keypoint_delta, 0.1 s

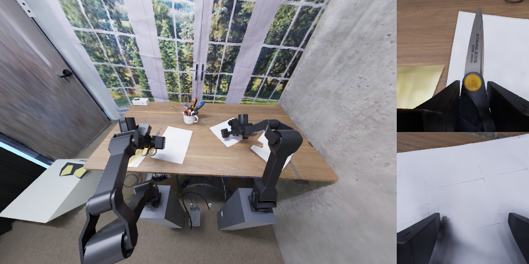R 237 611 584, -22 70 68, 95 -1 31, 64. L -248 480 387, 8 72 69, 99 0 -13, 20. Camera 626, 0 73 68, 100 0 0

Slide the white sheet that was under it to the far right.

R527503538504498507515498500 L500500500481500502520500497
